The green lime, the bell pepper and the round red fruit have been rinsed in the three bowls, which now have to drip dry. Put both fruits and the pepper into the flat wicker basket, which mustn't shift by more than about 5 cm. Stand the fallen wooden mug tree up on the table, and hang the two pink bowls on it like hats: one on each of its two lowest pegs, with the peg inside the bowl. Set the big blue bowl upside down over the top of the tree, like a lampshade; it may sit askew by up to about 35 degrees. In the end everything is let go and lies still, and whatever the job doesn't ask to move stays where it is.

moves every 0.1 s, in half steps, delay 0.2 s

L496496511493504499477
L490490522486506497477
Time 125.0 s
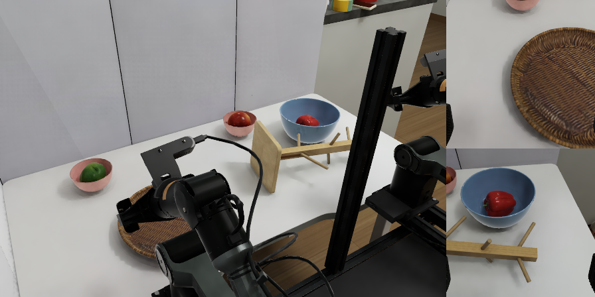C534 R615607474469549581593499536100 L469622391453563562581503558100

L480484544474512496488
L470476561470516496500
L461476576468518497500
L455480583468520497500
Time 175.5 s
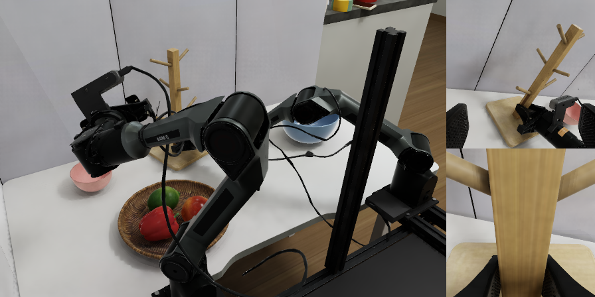C534 R467664519427527563565503576026 L448598440493521598589458516078

R511516515501504497532
R514516511501504497525
R519536503498502490507
R526540491494500487500
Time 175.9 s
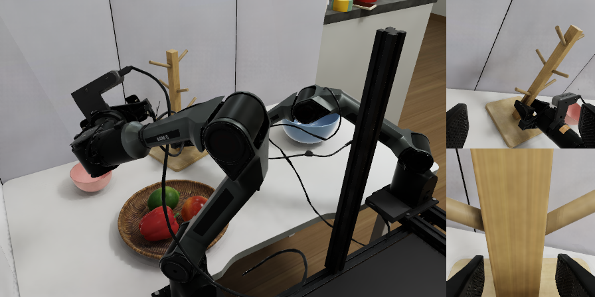C534 R466658520427521565567503574056 L448598440493521598589458516078

R532534484494500487500
R541518473494500487500
R545508463495498489500
R549500452494494487500
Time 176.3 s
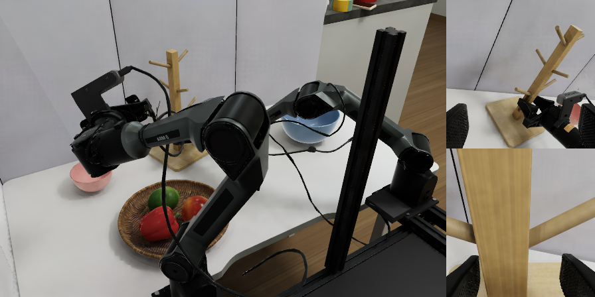C534 R470656520428522566568502573057 L448598440493521598589458516078

R551496447495492485500
R553504457500482470500
R554514468505470456500
R561536491513458435500
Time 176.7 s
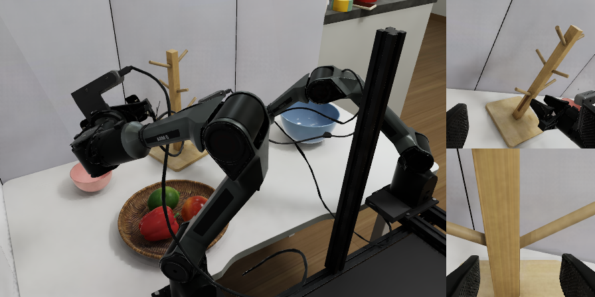C534 R477646514427523564566500575057 L448598440493521598589458516078

R573558512518450420500
R590572531523450413481
R598578536526450410481
R605576535528452409489
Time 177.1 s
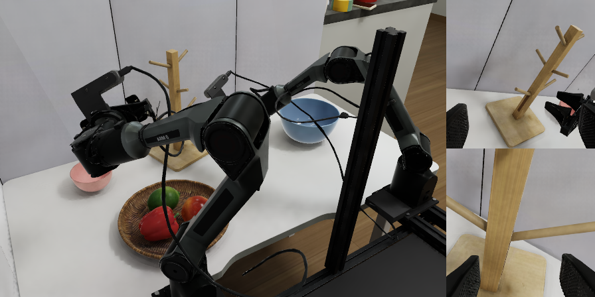C534 R486642516422539549542473587049 L448598440493521598589458516078

R607574536531454410500
R608568533531458410500
R609558535531460412500
R613550540531466412500
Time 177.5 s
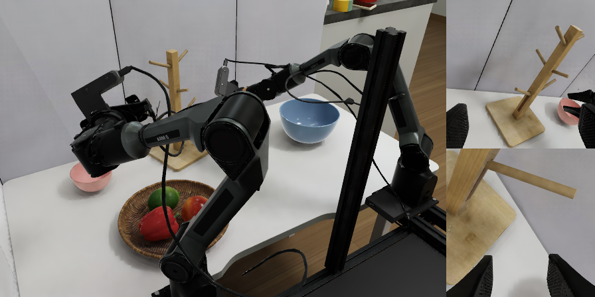C534 R500646524433561541501445583038 L448598440493521598589458516078

R617544543533468411500
R620540544533472409500
R622536545534474409500
R627530545532478408500
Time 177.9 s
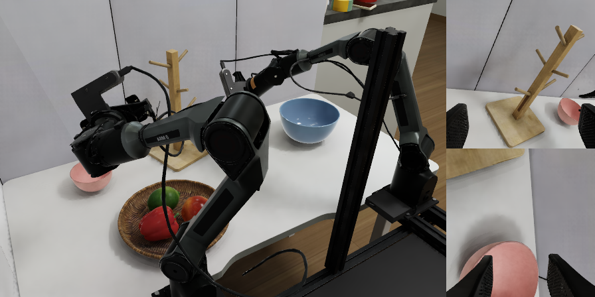C534 R515645531453576546460436565038 L448598440493521598589458516078

R627524547531480406500
R627520547530484404500
R627518547530486404500
R621518543527488403500
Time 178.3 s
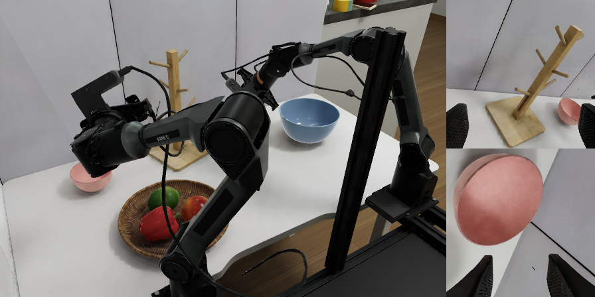C534 R531643540480579559425450542038 L448598440493521598589458516078

R615520539527490401500
R599530527524490400500
R586538517521488399500
R563544505514490413500
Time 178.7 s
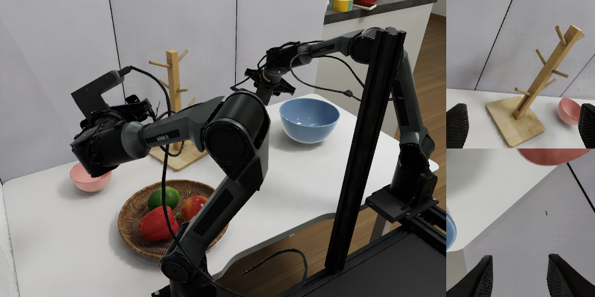C534 R546639548508568573406482527038 L448598440493521598589458516078

R549546496510492428500
R537544490501498452500
R531542486496504471500
R529540487493506479500
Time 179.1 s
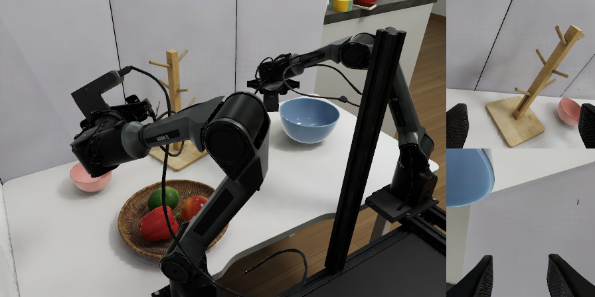C534 R550640550521555581402511519038 L448598440493521598589458516078

R529540487494508481500
R529540487494508481500
R529540487495508483500
R524534490495506485500
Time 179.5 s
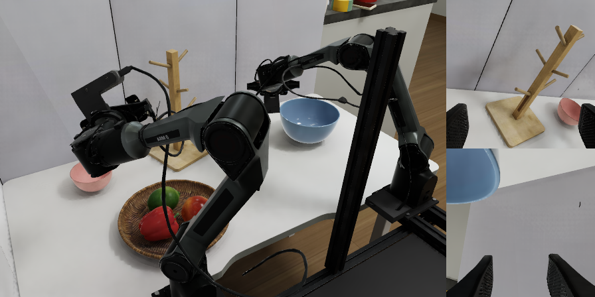C534 R551640550523555580403514519038 L448598440493521598589458516078

R516522493496504491500
R509510496
R504504498
hold
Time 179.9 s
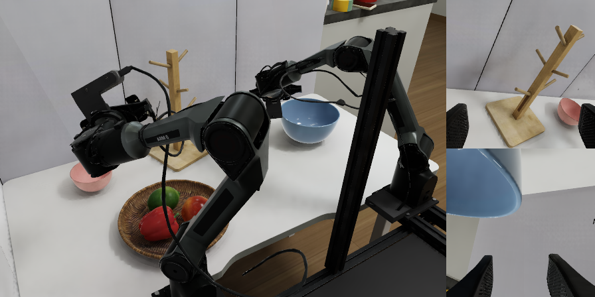C534 R553644549528555579404520521038 L448598440493521598589458516078

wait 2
R503518497
R507536495
R509556492
R506564493
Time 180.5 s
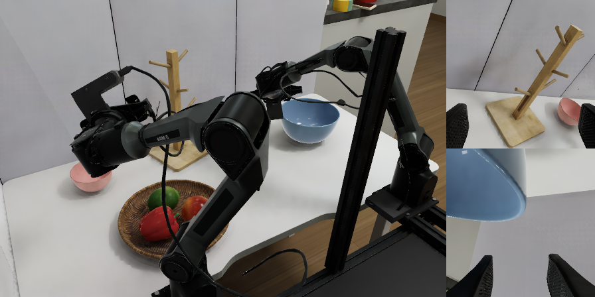C534 R555647548530555578405521521038 L448598440493521598589458516078

R499550498
R494532501502496504500
R491512504502496504500
R491502504502496504500
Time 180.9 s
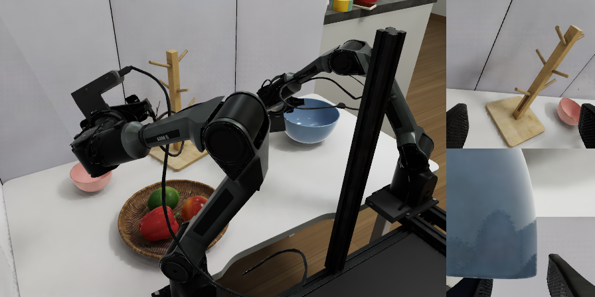C534 R557656546531555577405522522038 L448598440493521598589458516078

R491500504502496504462
R491500504502496504462
R491498504502496504477
R491498504502496504495
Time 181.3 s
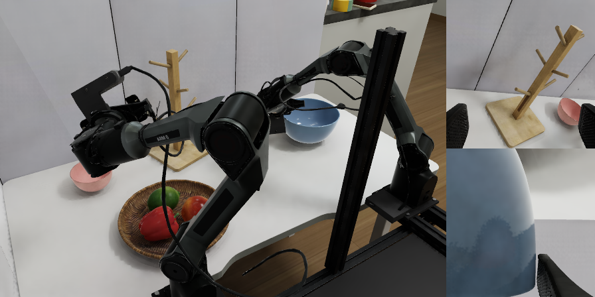C534 R557656546531555578405522522005 L448598440493521598589458516078

R493482503501498502496
R495468502501498502495
R492438506503498512495
R487408510506500524495
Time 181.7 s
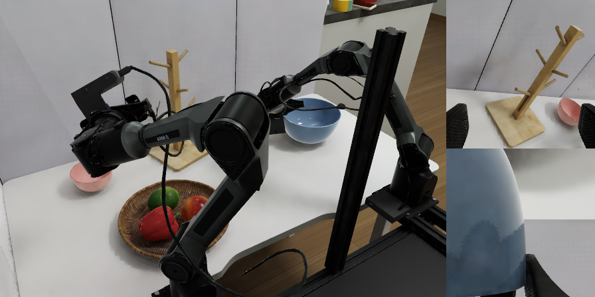C534 R556656546530556578405522521005 L448598440493521598589458516078

R475386517508502549495
R467378523510504568495
R453378527509506586495
R445380528508506594495
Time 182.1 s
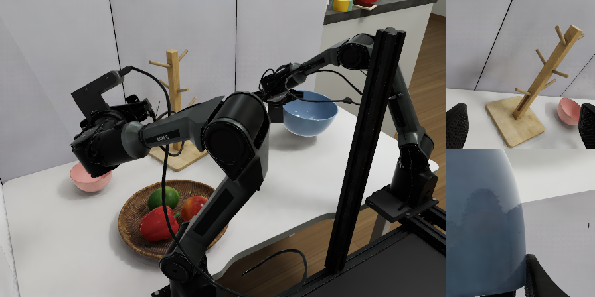C534 R552643547517558579402501520005 L448598440493521598589458516078

R440378526507502597495
R436376524506500598496
R440368522504498599495
R443362520502498600495
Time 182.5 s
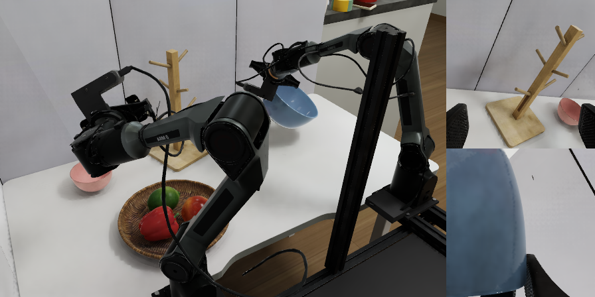C534 R542627551490558581414453522005 L448598440493521598589458516078

R450352520499496598495
R453344516497494599496
R460332513496490600496
R465326509495488603496
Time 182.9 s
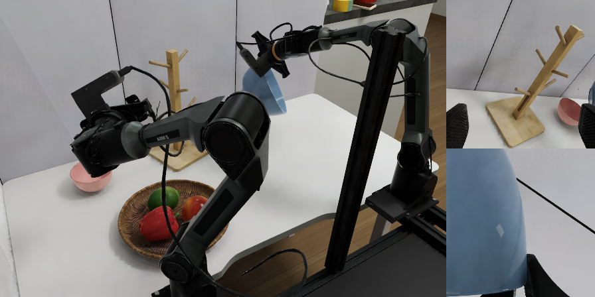C534 R534610555463547580447418523005 L448598440493521598589458516078

R469320503494482601496
R472316495492478602496
R470318487490470598496
R470318480488466597496
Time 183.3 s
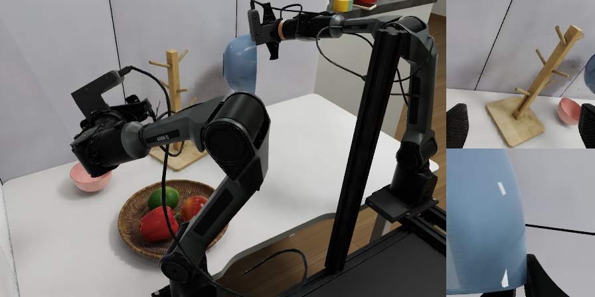C534 R528589557439526575491404526005 L448598440493521598589458516078

R459332472482458595496
R451348467480452589496
R432388464475444583496
R419416463473440577496
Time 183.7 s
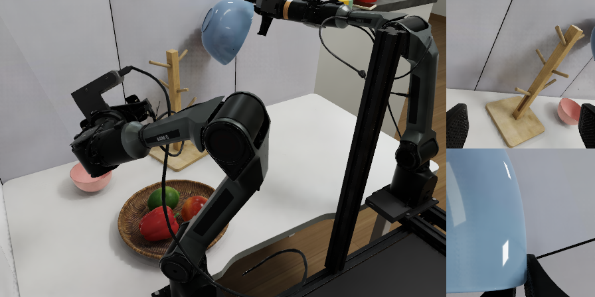C534 R520566555421498561530412536005 L448598440493521598589458516078

R406450460470440567496
R398474455468442562496
R394498448469444553496
R397512444471448548496
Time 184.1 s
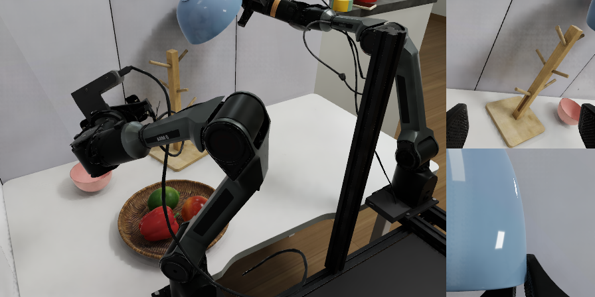C534 R504562552411477538543432560005 L448598440493521598589458516078

R412516449475456542496
R426518451477462538496
R447508458479470533496
R462500462482474530496
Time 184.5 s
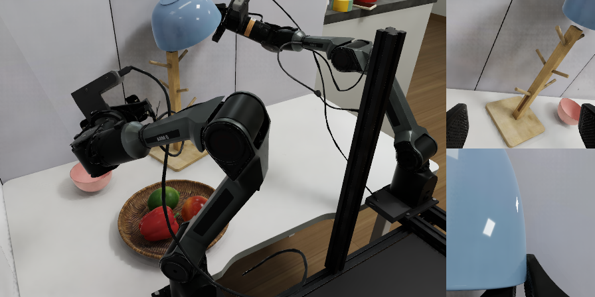C534 R486573545409466522537450578005 L448598440493521598589458516078

R473492468486478528496
R481486471488480527496
R484486472488482527496
R482494469489482524496
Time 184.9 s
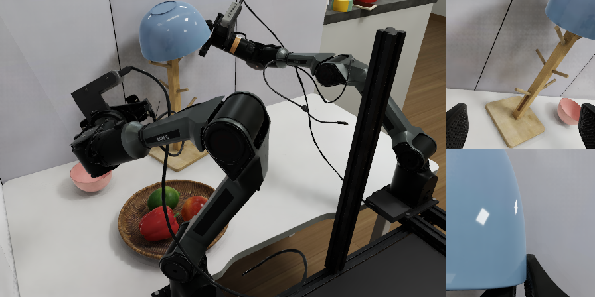C534 R478581541410459516533460586005 L448598440493521598589458516078

R488490473490484522496
R497480477492488521496
R507464486493492518496
R514452492496494517496
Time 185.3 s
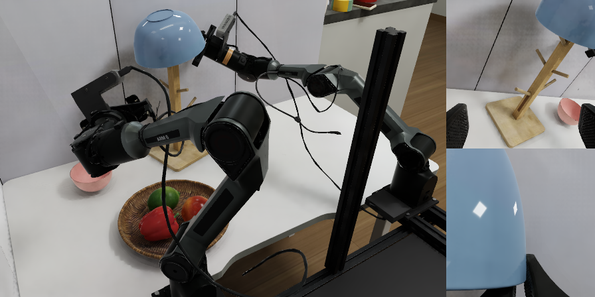C534 R473588537411456512529466589005 L448598440493521598589458516078

R516448493498496516496
R516450493498496516496
R515454494497496514496
R515454494499496513496
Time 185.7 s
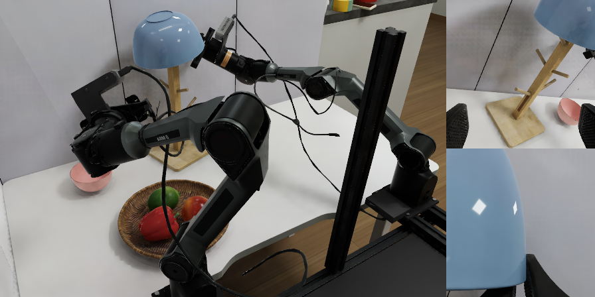C534 R473587537412455513529468590005 L448598440493521598589458516078

R515454494499496513496
R513460494498496512496
R511470495500498509496
R507480497
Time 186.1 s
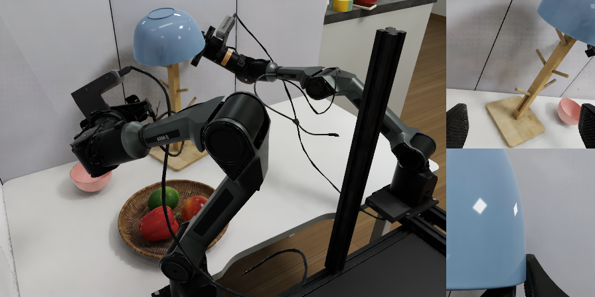C534 R474584537413452512529469591005 L448598440493521598589458516078

R503486497
R501494497
hold
hold
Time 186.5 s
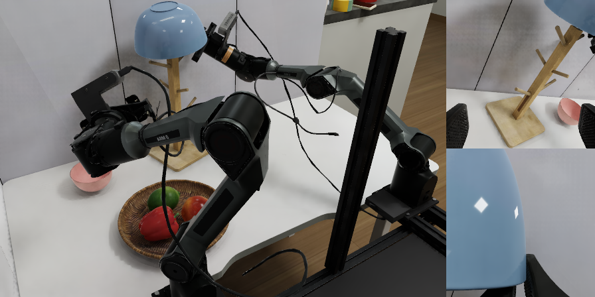C534 R475581537414449512530470591005 L448598440493521598589458516078

hold
R498504501
R498504501
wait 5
R498516501
R498532501499500503496
R495558502
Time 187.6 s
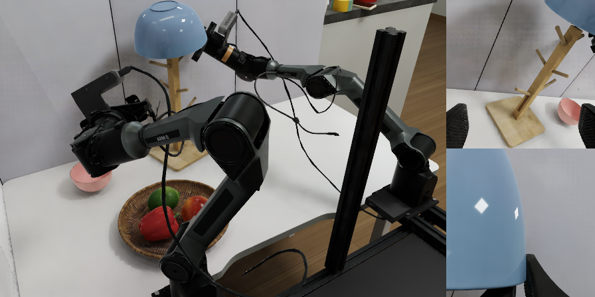C534 R475581536414449512530470590005 L448598440493520598589458516078

R493580503498498505496
R489598505
R487602506
R490584502
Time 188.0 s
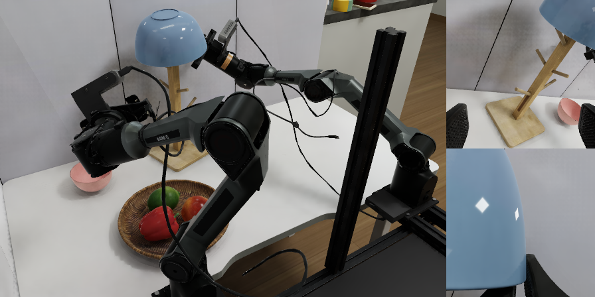C534 R474591537415448512530471591005 L448598440493520598589458516078

R494564501
R497540499
R499524498
R499510498
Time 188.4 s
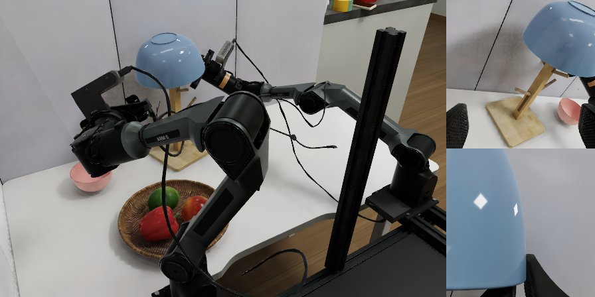C534 R473604537415449512530471591005 L448598440493520598589458516078

R501500497
hold
hold
hold
